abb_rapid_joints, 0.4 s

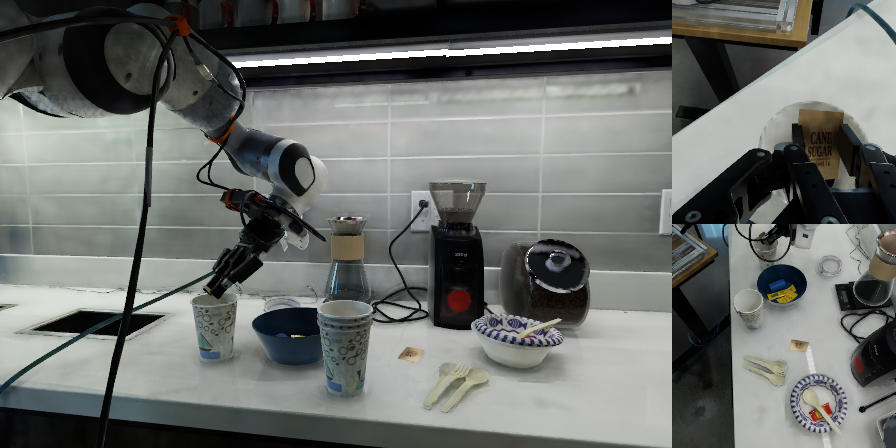R joints 26 40 5 -74 12 70 23, 424 325 132, -72 -13 -68, -16 99 -2, 31. Camera 250 -418 325, 51 85 -9, 86 -52 -1
MoveAbsJ [26.0,40.3,5.1,-74.1,12.2,70.4,23.4], vmax, fine, tool0;
g_MoveTo 30.6;

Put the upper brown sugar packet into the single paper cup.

MoveAbsJ [25.8,38.2,5.1,-79.3,11.8,75.2,21.4], vmax, fine, tool0;
g_MoveTo 0.1;
